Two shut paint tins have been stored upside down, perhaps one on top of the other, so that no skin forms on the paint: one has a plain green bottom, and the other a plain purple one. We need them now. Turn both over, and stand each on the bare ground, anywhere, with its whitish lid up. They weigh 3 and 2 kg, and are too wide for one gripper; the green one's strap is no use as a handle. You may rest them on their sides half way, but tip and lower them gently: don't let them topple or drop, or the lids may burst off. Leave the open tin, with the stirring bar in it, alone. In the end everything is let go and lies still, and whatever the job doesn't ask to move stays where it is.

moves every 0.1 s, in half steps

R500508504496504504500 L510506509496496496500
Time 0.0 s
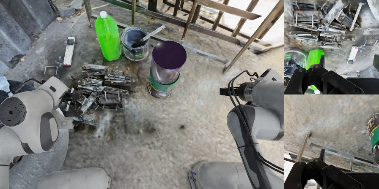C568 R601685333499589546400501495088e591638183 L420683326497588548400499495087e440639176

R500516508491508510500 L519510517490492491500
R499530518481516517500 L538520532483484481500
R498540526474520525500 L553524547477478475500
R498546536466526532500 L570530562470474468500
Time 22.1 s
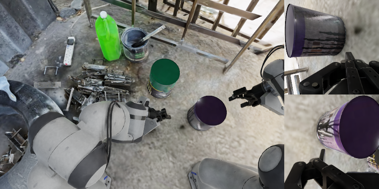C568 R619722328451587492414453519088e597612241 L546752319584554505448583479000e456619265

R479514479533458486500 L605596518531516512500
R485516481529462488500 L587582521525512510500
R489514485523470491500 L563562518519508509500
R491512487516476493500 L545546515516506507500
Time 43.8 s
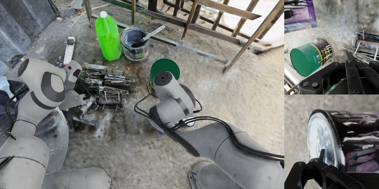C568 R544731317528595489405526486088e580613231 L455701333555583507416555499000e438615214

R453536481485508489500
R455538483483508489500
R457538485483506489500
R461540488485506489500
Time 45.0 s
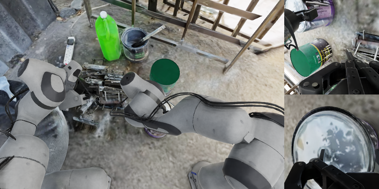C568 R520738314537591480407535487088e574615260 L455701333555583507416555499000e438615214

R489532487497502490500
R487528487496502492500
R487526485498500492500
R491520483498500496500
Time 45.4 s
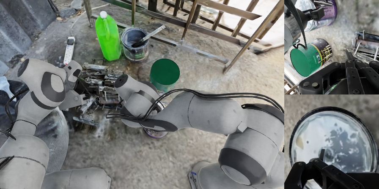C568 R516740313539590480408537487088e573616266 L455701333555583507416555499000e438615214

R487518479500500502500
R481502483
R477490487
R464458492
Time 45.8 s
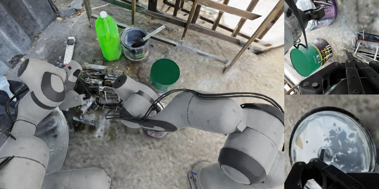C568 R516740313540590480408538487088e573617266 L455701333555583507416555499000e438615214

R454430499
R448404503
R444392505
R456420495
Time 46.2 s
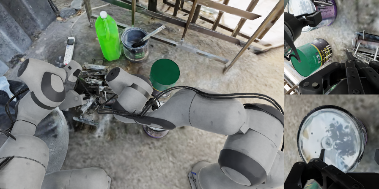C568 R510727317540590482408538487088e572616266 L455701333555583507416555499000e438615214

R471456486496502504500
R485488477494502504500
R492504473494502504500
R500500500500500500500
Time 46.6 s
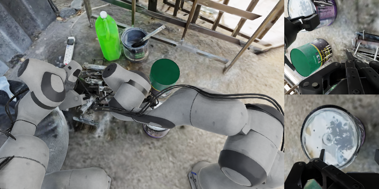C568 R508723318540590483408538487088e572616266 L455701333555583507416555499000e438615214

hold
hold
R498500496
R496500494
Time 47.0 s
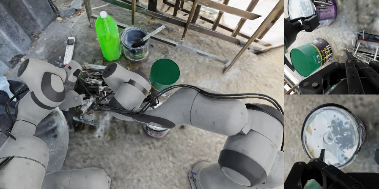C568 R508723319540590483409538487088e572616266 L455701333555583507416555499000e438615214

R496500494
R496500494
R496500494
R496500494
R496500494
R496500494
R498500496
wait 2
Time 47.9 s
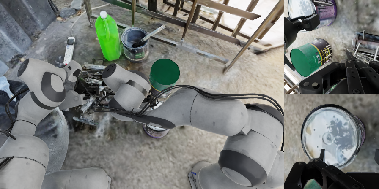C568 R508723318540590484409538487088e572616266 L455701333555583507416555499000e438615214

hold
hold
R498502496
R498502496
R496494498498508504460 L506502506500502500540
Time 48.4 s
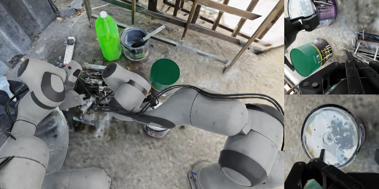C568 R508723318540590483408538488087e572616266 L455701333555583507416555499001e438615214

R492486500498514508460 L511504513500504502540
R494470504497526514460 L525508526500508502540
R495458510499536518460 L536512536500510502540
R509448515501546522460 L547514551498514502540
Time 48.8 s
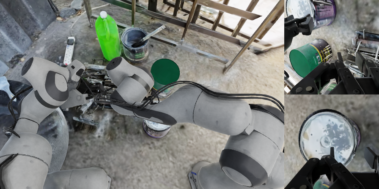C568 R507720318531592476405532499054e574616264 L458702334553585506415553501035e438614216

R521444517501552524460 L556516561498516502540
R539448518503556524460 L562518568498518502540
R555456517505556524461 L564520572498518500539
R575466517505558524470 L564520572498518500529
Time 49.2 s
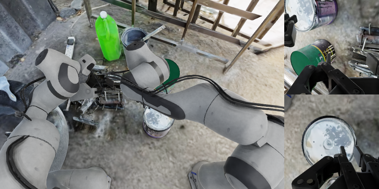C568 R510712321512593466406521525018e576614257 L465704341551586503414551507071e438612225

R585472517506558526478 L562520572498518500520
R599480520508558527488 L562520572498520500511
R609484523508556527500 L564520572498520500500
R619490523510556527500 L564520572498518502500
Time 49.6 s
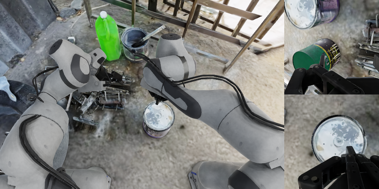C568 R523707325490593463416512553000e579612245 L473706349550587498414550514087e438612236

R627494524510556529500 L564522572498518502500
R635500522510558529500 L562522572496518502500
R641502522510558529500 L560524572496518504500
R645506523510558527500 L558526572498520504500
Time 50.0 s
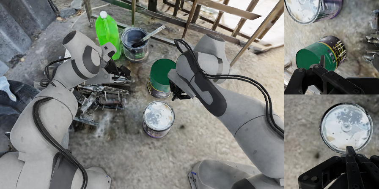C568 R543706328468590469435503576000e581612235 L482708357549587494415549520087e440612248

R645510525508558527500 L556528569498520506500
R635520528508558527500 L556528569498520506500
R624528532508558527500 L556530569498520506500
R608542535508558527500 L556530569498520506500
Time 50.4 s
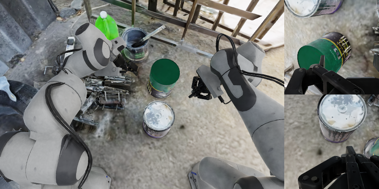C568 R563707333449584482460496592000e582613232 L490711365547588491416548527087e441614259

R596554538507558524500 L556530567496520508500
R580568543505558524500 L554530567496518508500
R567582548503558524500 L554530565494518508500
R549600553503558524500 L554530561494518508500
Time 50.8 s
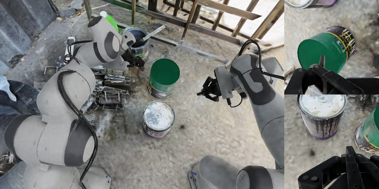C568 R574715339435576500490492599000e584612236 L498714374545589489418546534087e444618270

R537614556503558524500 L554532561492518508500
R516634559501558524500 L556532561492516508500
R504648560499558522500 L556532561492516508500
R484664561497554520500 L556534561491516510500
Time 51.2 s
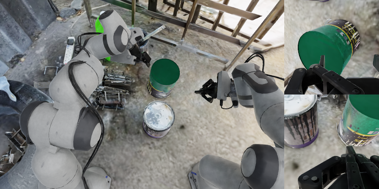C568 R575731349427565521522493597000e590612249 L506716382543589485420545540087e447624280

R468676560497552518500 L554534561493516510500
R457672554495544514500 L551534557493514510500
R455664545493536510500 L547534553493512510500
R464640536494528504500 L539532544491510510500
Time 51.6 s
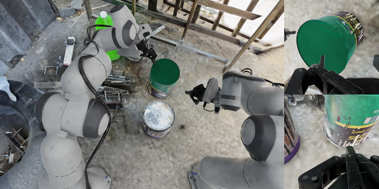C568 R566751357426555538545498590000e595616269 L514719389540590482422544546087e450631289

R472618534496522500500 L532530538493508510500
R484592525496516496500 L522526529494506508500
R493572516496510494500 L517524523494506508500
R504552506497506490500 L509520513494504508500
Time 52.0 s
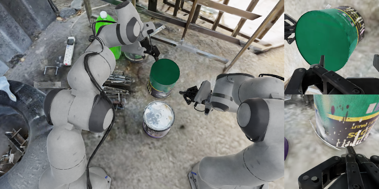C568 R561762362427552543552502586000e598621282 L517720393539590481423543547087e452637294

R512538499497504488500e487510519 L504518506494504508500
R514528493497502488500 L502518502494502508500
R515524489497500488500 L500518498494502508500
R515522489497500488500 L500518496494502508500
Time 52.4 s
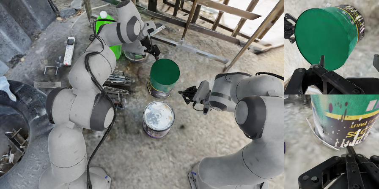C568 R561763363427553544552502585000e597623284 L518720394539590480424544548087e453638296

R517522489497502490500 L500518496494502508500
R519522487497502490500 L500518496494502508500
R519522487497502490500 L500520496496502508500
R519522485497500490500 L500520496496502508500
R517522485497500490500 L498520496496502508500
R517522485497500490500 L498520496496502508500
R517522485497500490500 L498520496496502508500
R515522485497500490500 L500520496496502508500
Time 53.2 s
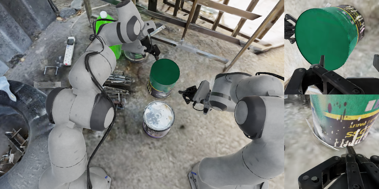C568 R561763363427553544553501585000e597623284 L517720394539590480424544548087e453638296

R515522485497500490500 L500520496496502508500
R513520487497500490500 L500516496496500508500
R513518487497500490500 L500514498496500506500
R513518487497500490500 L500512498496500506500
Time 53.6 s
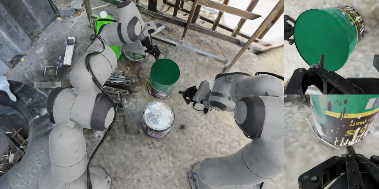C568 R561764363428553544553501585000e597623284 L518721394538590480423543548087e453639296

R513516487498500492500 L498510498496500506500
R513516489498500492500 L498512498496500506500
R513516489498500492500 L498512498496500506500
R511516489498500492500 L498512498496500506500
R511516487498500492500 L498512498496502506500
R511516487498500492500 L498512498496502506500
R511516489498500492500 L500512498496502504500
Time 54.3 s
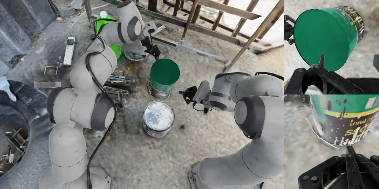C568 R562764363428554544553501585000e597623284 L518721394538590480423543548087e453639296

R511516487498500492500 L500512498
R511516487498500492500 L500512498
R511516487498500492500 L500510498
R511516487498500492500 L500510498
R511516487498500492500 L500510498
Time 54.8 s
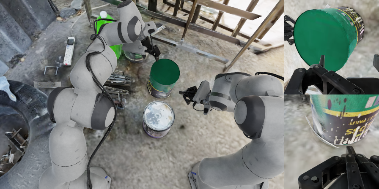C568 R562765363428554544553501585000e597623284 L518722394538590479423543548087e453639297

R509514489498500494500 L500508498
R505510490 L498508498
R502504492 L498506498
R502502494 L498506498
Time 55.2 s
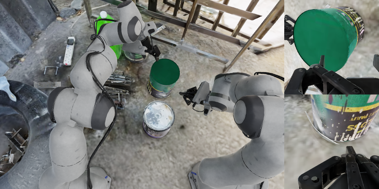C568 R563766362429556543552500585000e596623285 L518722394538590479423543548087e453639297

R502500496 L498506498
R502500496 L498506498
R502500496 L500506500
R502500496 L500506500
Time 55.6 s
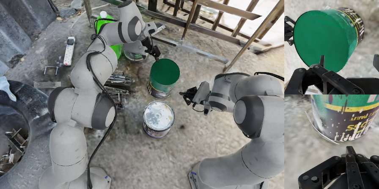C568 R563766362429556543552500585000e596623285 L518722393537590478423543548087e453640297

R502500496 L500504502
R502500496
hold
hold
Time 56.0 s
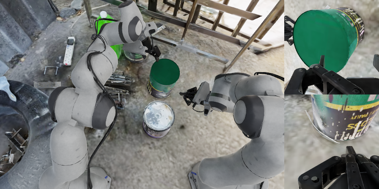C568 R563766362430556543553500585000e596623285 L518722394537590478423543548087e454640297

hold
hold
hold
hold
hold
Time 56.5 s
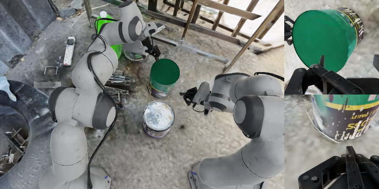C568 R563766362430556543553500585000e596623285 L518723394536591478423542547087e454640297

R498500500500500498500 L506512496
R492504502498500496500 L513524491500500502500
R486508505 L525548483
R482508507498500494500 L535568478498500504500
R479508511 L535572478
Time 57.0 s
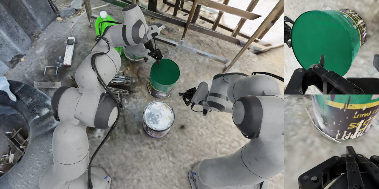C568 R562767361431558543553500585000e595623285 L521728391535591475423542547087e456642298

R477508515 L533570482
R477508519498498496500 L527552484
R479508521 L525538483
R481508523 L521526483
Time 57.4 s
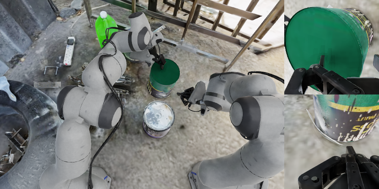C568 R559768362432560543552498585000e594623285 L526737389533591474422542547087e458644299

R481508523 L521518483
R483508521 L519512485
R485510519 L519508483
R483510519 L523504479
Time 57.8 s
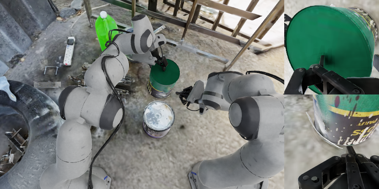C568 R557767363432560543552498585000e593623285 L528738387533591475422541547087e459644299

R483510519 L528502474500500498500
R483512519 L536502462500500500500
R485514519 L549500451502500502500
R489516517 L551492447506500506500
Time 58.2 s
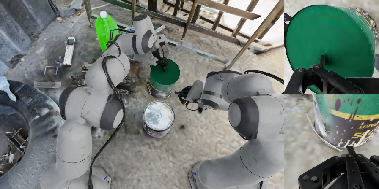C568 R556767364432560543552498586000e592623286 L529738387531592476421539548087e460644298

R491516517 L551486445507498510500
R491516515 L558484441511498515500
R493516516 L560482439511498515500
R493516514 L564480436513498519500
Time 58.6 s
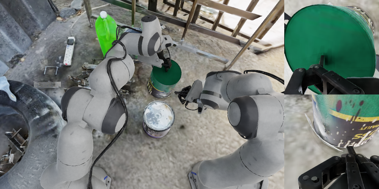C568 R556768364432560543552498585000e592624286 L532736387522596483418528550087e463642295

R493516514 L564482434513498521500
R495516514 L564486434513500523500
R495516514 L564490436513500523500
R495516514 L564496438513500523500
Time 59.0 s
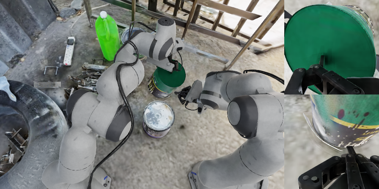C568 R556769364432560542552498585000e593624287 L537733383508599491415511551087e469640291

R497518514 L564502442513500525500
R514508503 L561506446512500527500
R531500492 L559512447512500527500
R553490479500498500500 L553520451510500527500
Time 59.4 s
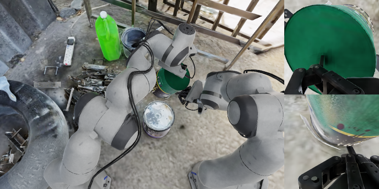C568 R557769364433561543553499585000e593624287 L544730379493600502414494551087e475639286

R570480466 L549526457509500525500
R568472464502494500500 L540530462507500520500
R567462460504492502500 L534534468505498516500
R563456456504490502500 L530536472503498516500
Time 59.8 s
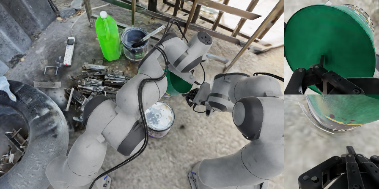C568 R568768360435563542552496585000e596622283 L550729375482598509415480549087e481641283

R563454452504488504500 L528538472503498516500
R567454452504486504500 L526540473501500514500
R567454452502484502500 L524540475501500512500
R569456452502484502500 L519540477499500512500
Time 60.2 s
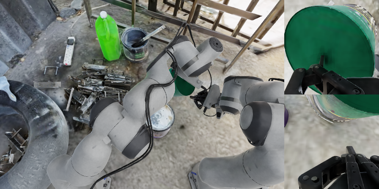C568 R580764354434564540546492588000e598619276 L555729372477596513417474548087e485644282

R567456454502484502500 L513542481499498514500
R567456454502482500500 L507542484501498516500
R569456454502482500500 L503536490501498516500
R571456454502480498500 L498532494503500518500
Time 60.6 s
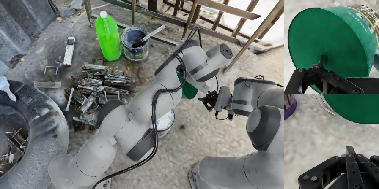C568 R591759349434565537538487591000e600617270 L562730368473595515417469547087e489648281

R571456454500478498500 L492532498503500518500
R571458454500476498500 L484530505503498520500
R573458458502474496500 L475528511505498520500
R576460463502474494500 L467526518505498522500
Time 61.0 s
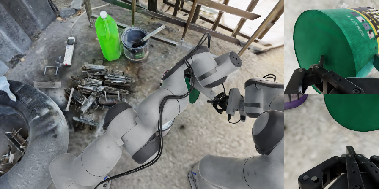C568 R602754343433567531528483595000e602615265 L568733363470594517419466547087e494652280

R578462465504472494500 L458522526505498522500
R580464465504470492500 L456516529507496522500e515536511
R582464463504468492500 L450508537507496524500
R582466463504466492500 L456512525505496522500
